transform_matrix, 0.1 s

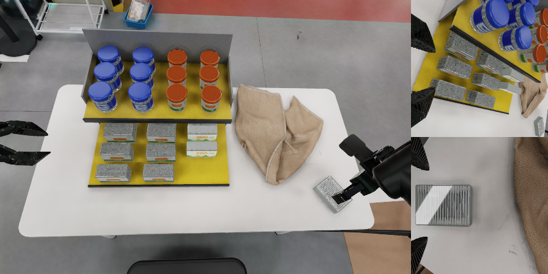R 340 -513 74, 0 0 -100, 54 -84 0, 94. L 434 383 236, 25 -65 -71, -94 -35 -1, 55. Camera 149 -2 866, 44 -6 -89, -2 -100 6
right matrix: 0.840 0.543 0.000 0.340 0.543 -0.840 0.003 -0.513 0.002 -0.002 -1.000 0.074; gripper: 0.094
left matrix: 0.240 -0.938 0.252 0.434 -0.673 -0.348 -0.652 0.383 0.699 -0.013 -0.715 0.236; gripper: 0.055

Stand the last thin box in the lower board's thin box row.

right matrix: 0.839 0.545 -0.006 0.340 0.545 -0.839 0.002 -0.512 -0.004 -0.005 -1.000 0.073
left matrix: 0.240 -0.938 0.251 0.434 -0.674 -0.347 -0.653 0.383 0.699 -0.013 -0.715 0.236
